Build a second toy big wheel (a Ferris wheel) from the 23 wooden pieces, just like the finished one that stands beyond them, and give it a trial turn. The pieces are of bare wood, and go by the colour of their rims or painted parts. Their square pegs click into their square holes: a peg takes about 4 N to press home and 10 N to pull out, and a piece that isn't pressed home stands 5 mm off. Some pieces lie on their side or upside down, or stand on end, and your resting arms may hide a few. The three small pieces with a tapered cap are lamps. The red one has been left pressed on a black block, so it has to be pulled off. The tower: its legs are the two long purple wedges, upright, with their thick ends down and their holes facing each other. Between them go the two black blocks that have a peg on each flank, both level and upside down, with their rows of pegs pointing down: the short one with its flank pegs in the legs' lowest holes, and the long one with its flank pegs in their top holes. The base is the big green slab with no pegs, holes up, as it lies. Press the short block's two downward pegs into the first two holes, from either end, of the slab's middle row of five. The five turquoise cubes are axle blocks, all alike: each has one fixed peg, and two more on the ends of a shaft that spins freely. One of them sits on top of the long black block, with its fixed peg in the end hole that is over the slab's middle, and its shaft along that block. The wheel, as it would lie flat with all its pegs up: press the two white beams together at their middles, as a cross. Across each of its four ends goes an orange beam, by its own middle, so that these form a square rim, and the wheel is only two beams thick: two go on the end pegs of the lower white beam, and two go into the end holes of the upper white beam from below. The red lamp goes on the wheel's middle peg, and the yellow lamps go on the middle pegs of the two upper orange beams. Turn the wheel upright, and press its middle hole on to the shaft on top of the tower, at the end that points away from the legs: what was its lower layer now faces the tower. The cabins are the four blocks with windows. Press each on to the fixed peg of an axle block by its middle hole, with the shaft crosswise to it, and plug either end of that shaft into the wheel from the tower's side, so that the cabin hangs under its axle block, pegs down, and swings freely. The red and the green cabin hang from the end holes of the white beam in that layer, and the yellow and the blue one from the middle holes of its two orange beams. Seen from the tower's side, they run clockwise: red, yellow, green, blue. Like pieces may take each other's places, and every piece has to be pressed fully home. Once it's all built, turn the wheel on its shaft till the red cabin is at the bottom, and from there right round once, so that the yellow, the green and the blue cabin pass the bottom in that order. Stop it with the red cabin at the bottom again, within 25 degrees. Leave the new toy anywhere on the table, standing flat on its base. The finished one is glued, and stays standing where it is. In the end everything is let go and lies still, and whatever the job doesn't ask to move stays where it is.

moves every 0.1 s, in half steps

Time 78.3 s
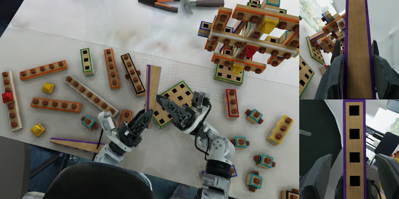C568 R503630300425454547482583553056e536644238 L499634294563468570518418446031e438651228

R477478517
R484484512
R488490509
R487488507
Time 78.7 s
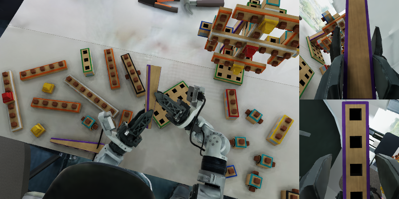C568 R500628303425454547483583553056e534643240 L499634294563468570518418446031e438651228

R489488507
R493490504
R497494503
R498496500
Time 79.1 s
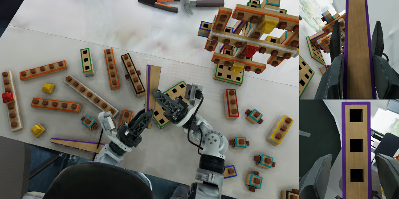C568 R499627303425454548483583553056e533643240 L499634294563468570518418446031e438651228

R500496500502500500460
R500498500502500500460
R500498500502500500460
R500498498502498502469
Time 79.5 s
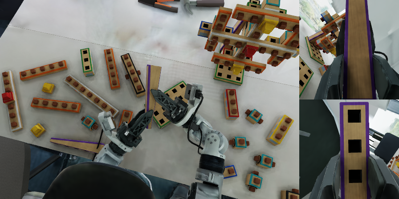C568 R499627303425454548483583553032e533643241 L499633294563467570517418446031e438651228

R500498498502498502469
R500498500500500500469
hold
hold
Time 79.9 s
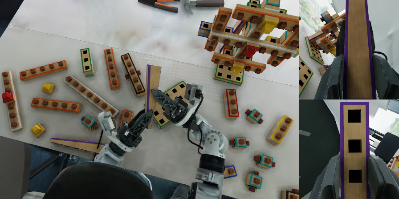C568 R499627303425454547483583553031e533643241 L499633294563467570517418446031e438651228

hold
hold
L500502500498500500525
L500502500498500500525
L502500498500500500520
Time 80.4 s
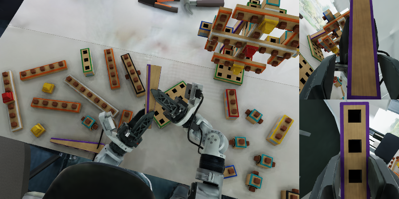C568 R499626303425454547483583553031e533643241 L499634294564469571518417448053e438651228

L500494498
L498494498
L498496500
L500496500
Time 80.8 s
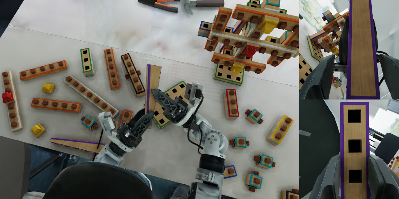C568 R499626303425454547483583553031e533643241 L499634294563469571518417447055e438651227

hold
hold
L489504488
L481508478
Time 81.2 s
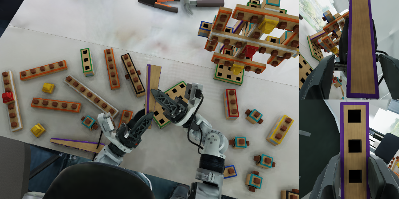C568 R499626303425454547483583553031e533643241 L499634294563469571518417447055e438651227

L482506482
L486502483
L486504483
L484506483
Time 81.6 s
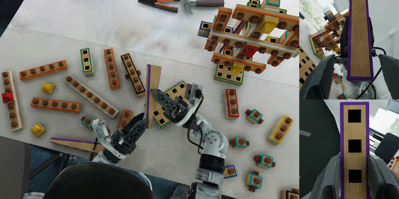C568 R499626303425454547483583553031e533643241 L495636290563469571518417447055e435649222

L487504487
L489504486
L489504488
L489504488
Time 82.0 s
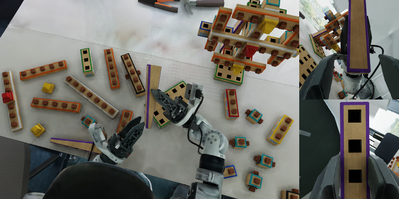C568 R499626303425454547483583553031e533643241 L493637288563468571518417447055e433648220

L489504488
L492504492
L497502497
hold
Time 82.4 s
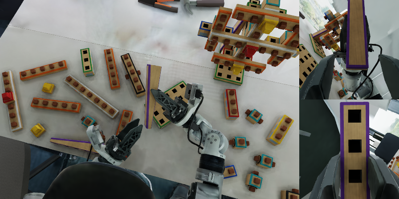C568 R499626303425454547483583553031e533643241 L492637286563468571518417447055e432646219

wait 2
L474502514502498516500
L451502527503496532500
R500512492505496485490 L433500539505494540500
R500524484510492469490 L429496542505492540500
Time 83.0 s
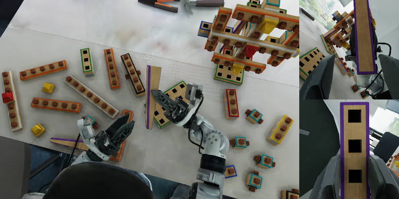C568 R499628303422457546486583553031e534643241 L485638290568479570534424444055e424642222

R499532476515490458490 L426496545507490539500
R497528476517490457490 L426494545507490539500
R499528476519490457490 L424494546507490541500
R499530476517488457490 L424494547507490541500
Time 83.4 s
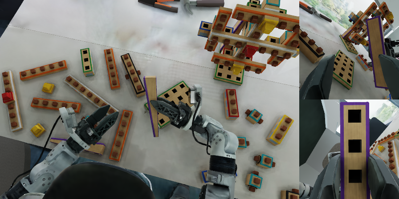C568 R499633299412473539502581559031e539641240 L474638296569492572551435444055e415634226

R501530477517488457490 L423492548507490541500
R501532477517490457490 L421492550507488541500
R502528479519490457490 L419492551510488543500
R501528477519490457490 L419490553510488543500
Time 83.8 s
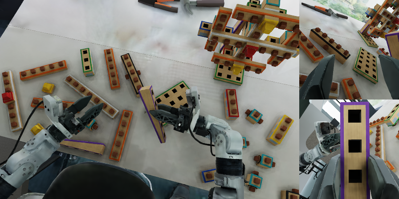C568 R500640294405497530519571568031e545639238 L461638303566510574570455444055e408623229

R503532479517490455490 L417490551511490543500
R503532479517492457490 L417488551511490543500
R506532480517492455490 L415486552511490543500
R506530480517492455490 L416484554512490544500
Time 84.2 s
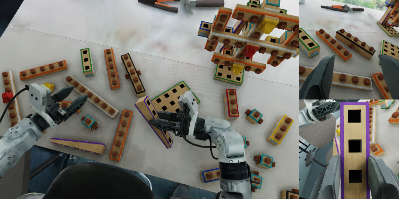C568 R500646290405517525530560574031e548637237 L451638309561521576579473445055e405616232

R508530482517492455490 L416482554512490544500
R508532480517492457490 L416482554512490544500
R508534480517492455490 L439482538511490530500
R508534482517492455490 L462482525509492514500
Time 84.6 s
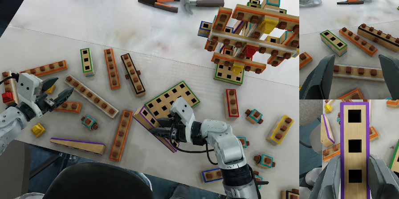C568 R501653286412542521540541582031e551635235 L439638315552533579584495446055e405611235

R508532482517492455490 L481480515507496505500
R511532483517492455490 L483480514507496503500
R511532483517492455490 L487480513507496503500
R511532485517492455490 L487480513507496503500
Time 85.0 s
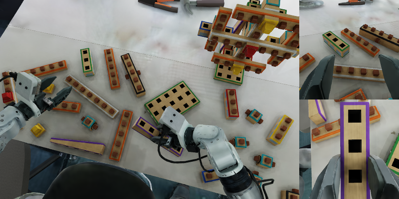C568 R501658282423560520542526587031e553633235 L438638316551532580585497447055e405611235

R512530487519492455490 L490486510504496501500
R513528487517494457490 L493490508
R513520493512496471490 L497494505
R510518500508500482490 L498496502
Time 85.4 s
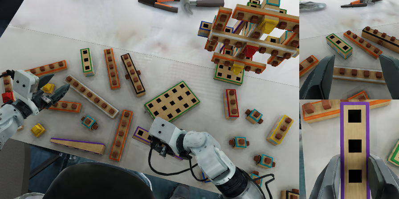C568 R502664278437575521540509591031e554632235 L437636317550531581585498448055e405610235

R511516506508502488490
R510516506508502490490
R508514507506500490490
R508512507507500492490
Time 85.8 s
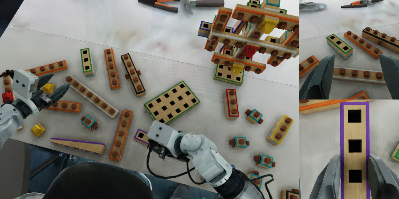C568 R502667277441578521540505591031e554632235 L437636317550531581585498448055e405610235

R508512507507500492490
R508510508507502492490
R508506508505504495490
R508502510505504497490
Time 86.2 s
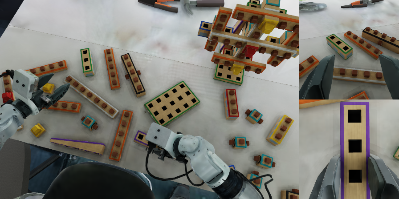C568 R503669277444580522539503592031e554633235 L437636317550531581585498448055e405610235

R508498510
R507496511
R506496509
R506496509
R506496509
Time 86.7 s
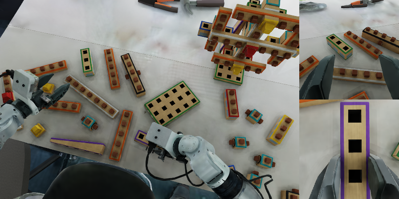C568 R503669277444580523540501592031e554633235 L437636317550531581585498448055e405610235

R504498507
R503498503
hold
hold
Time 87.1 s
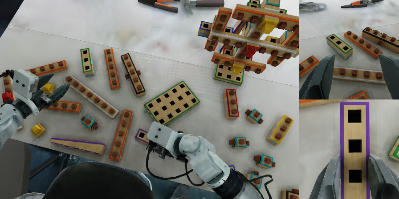C568 R503669278445580524541501591031e554633235 L437636317550531581585498448055e405610235

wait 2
R502506502
R503512505
R503510505
R500512502
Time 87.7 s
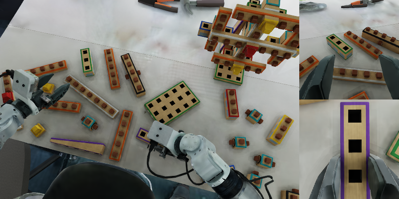C568 R504670279445580525541500591031e554633235 L437636317550531581585498448055e405610235

R498512498
R498510498
R498504498
R497504497
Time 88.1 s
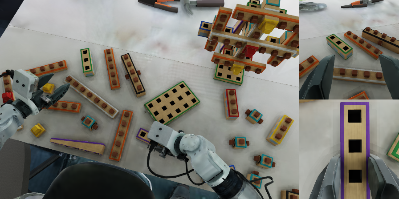C568 R504671279445579525541500591031e554633234 L437636317550531581585498448055e405610235

R497504497
R499504496
R500504498
R500504498
R500502498
R500502498498500500525
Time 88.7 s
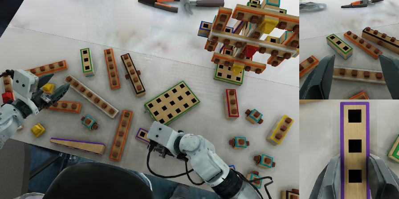C568 R504671279444579525541500591033e554633234 L437636317550531581585498448055e405610235

R500502498498500500525
R500500500500502500520
hold
hold
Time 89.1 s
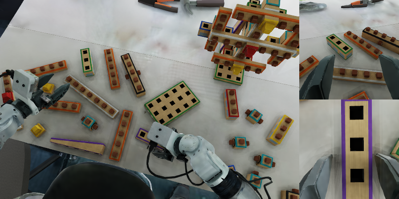C568 R504672279445580524541501591055e554633234 L437636317550531581585498448055e405610235

R500496502
hold
hold
hold
R519474492
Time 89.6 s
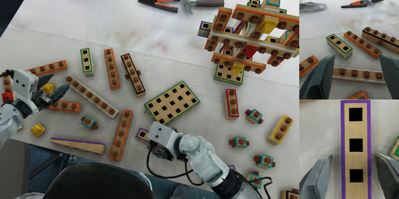C568 R504671279445580525541500591055e554633233 L437636317550531581585498448055e405610235

R535450484
R551446472498510500472
R557454469497518503472
R559462469497522503484
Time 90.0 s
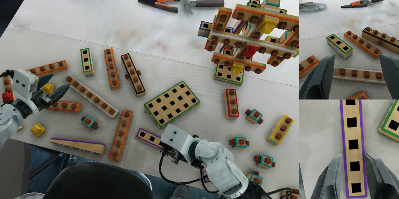C568 R514663274447580528548501588028e559629227 L437636317550531581585498448055e405610235

R563464472498526500500
R565466471498528500500
R568466473500530498500
R570466474500530498500
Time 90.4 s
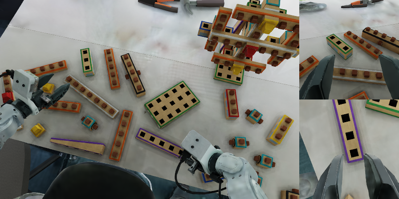C568 R525658268453581536562502578027e562625216 L437636317550531581585498448055e405610235

R572466474500530498500
R572468472500530500500e507464437
R574468471500530500500e502462436
R572466474500530500500
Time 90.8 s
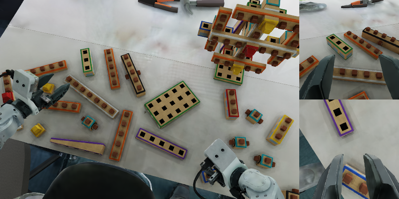C568 R538653262461582542576503565027e563620204 L437636317550531581585498448055e405610235

R573466480502530500500
R576472475500532498500
R580476472500534498500
R580480474501532496500
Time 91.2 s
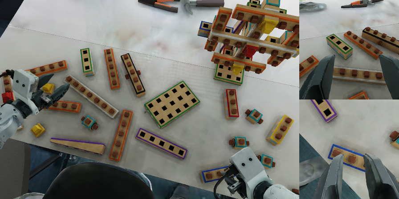C568 R550649257469583547586504550027e561617196 L437636317550531581585498448055e405610235

R580484474500532498500
R584488471500534498500
R579492470500534498500
R581496468497534497500
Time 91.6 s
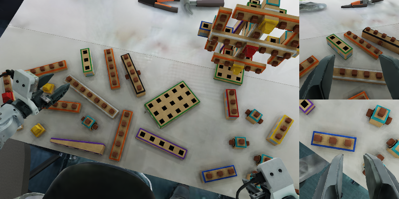C568 R561648252478583551593503535027e559615191 L437636317550531581585498448055e405610235

R582500465497534497500e489484478
R580504464498532498500
R580506464498534498500
R582508463498534498500
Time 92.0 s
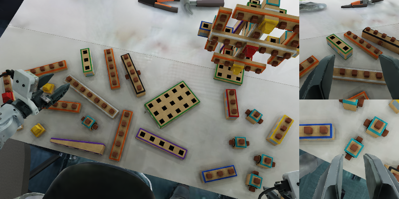C568 R575648246490584553599502516027e557613188 L437636317550531581585498448055e405610235

R580510462496534499500
R579510458496534499500
R579510458496534499500
R575510459495532497500
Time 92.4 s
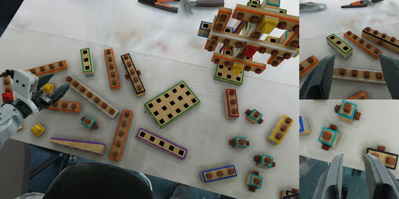C568 R586650241499585553600502499027e557613187 L437636317550531581585498448055e405610235

R553506470496522499500
R543506474496518499500
R540506477496516499500
R540506477496516499500
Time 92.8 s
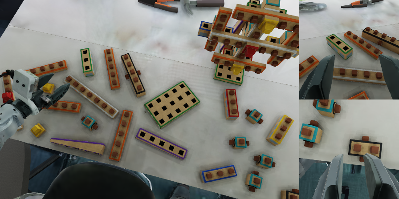C568 R594651237506585552599502486027e558613188 L437636317550531581585498448055e405610235

R534504478496514499500
R528504479496512499500
R525504482496510499500
R523502483496510499500
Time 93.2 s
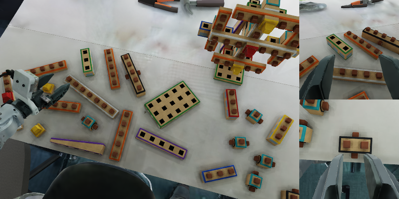C568 R598652235509586551598502480027e558613189 L437636317550531581585498448055e405610235

R521502485496510499500
R521502485496510499500
R519502485496508499500
R513502487496506499500
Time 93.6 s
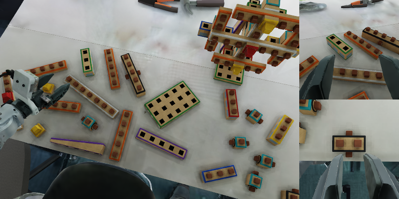C568 R600652234511586550597501477027e559613190 L437636317550531581585498448055e405610235

R508500490
R506500490
R507500492
R507498492
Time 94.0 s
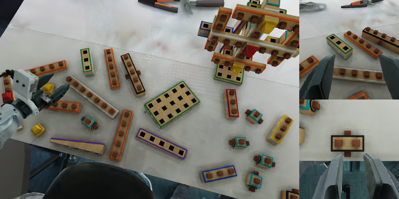C568 R601652234511586550597501476027e559612190 L437636317550531581585498448055e405610235

R505500495
R503500495
hold
hold
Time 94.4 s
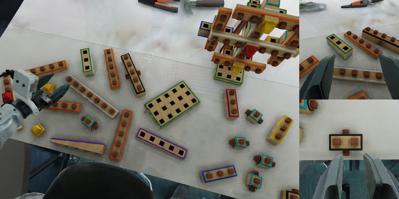C568 R601652233512586549597501475027e559612190 L437636317550531581585498448055e405610235

hold
hold
R502516510
R504532518
R502540518
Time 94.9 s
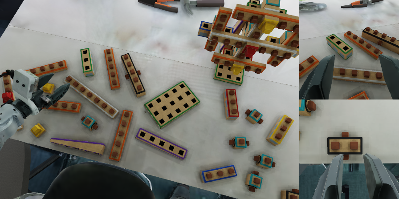C568 R602655235512586549597500476027e560613191 L437636317550531581585498448055e405610235

R501538512
R500532508
R500526508
R500522508
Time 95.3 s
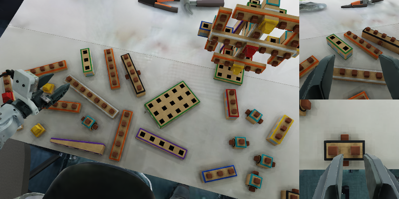C568 R602659237512587549597500475027e560616193 L437636317550531581585498448055e405610235

R500520508
R500520508
R499520506
R497518507
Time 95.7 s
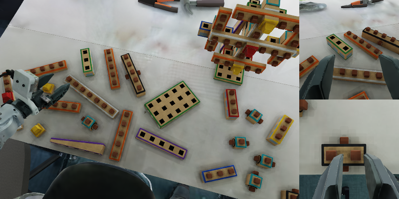C568 R603662238512587548597500475027e560617195 L437636317550531581585498448055e405610235

R497512505
R497506503
R498504502500500500473
R498504502502500500473
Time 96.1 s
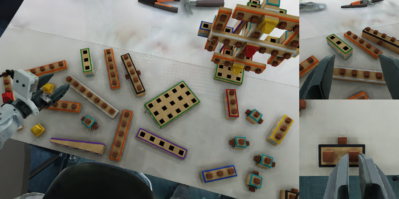C568 R603663239513587548597500475013e560618195 L437636317550531581585498448055e405610235

R497504503502498502487
R497504503502498502488
R496504501500500502488
R496504501
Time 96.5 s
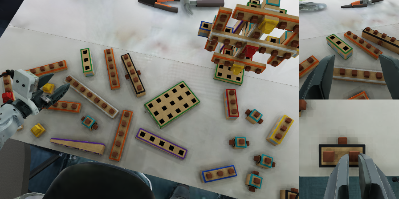C568 R603663239513586549597500476013e560618195 L437636317550531581585498448055e405610235

R496504501
R496502501
R496502499
R496502499
R498502500
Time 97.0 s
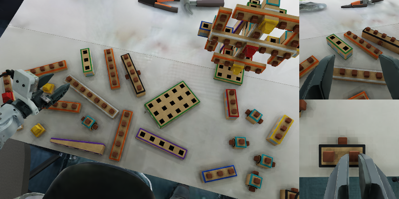C568 R603663239513586549597499476013e560618195 L437636317550531581585498448055e405610235

R498502500
hold
R498476500499498496490 L530498495492510493527
R501448504498496492490 L561496490483518487527
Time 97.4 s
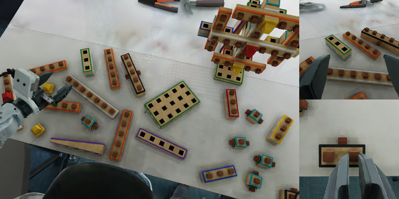C568 R602662238513587548597499476013e560617195 L440635317553531579584496446074e405610236

R504446507500496492490 L557500489483516487515
R509442521503490479490 L559504487479518486500
R507442523503486469490 L567502487476520483500
R509452521502488471490 L555502488480518486500
